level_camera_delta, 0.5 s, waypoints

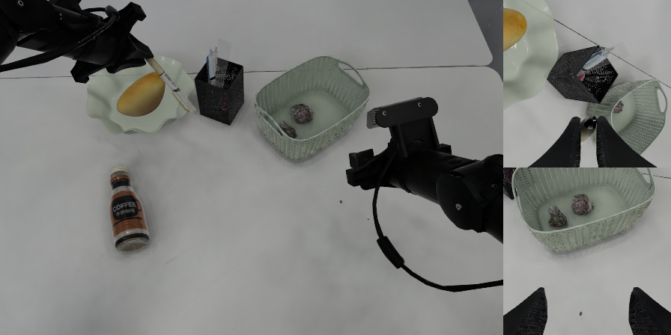R 183 517 328, -20 73 66, 96 0 29, 54. L -172 455 474, 46 74 49, 73 -63 26, 8. Camera 695, 0 86 51, 100 0 0

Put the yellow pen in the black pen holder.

R500500500 L540454531540533531492
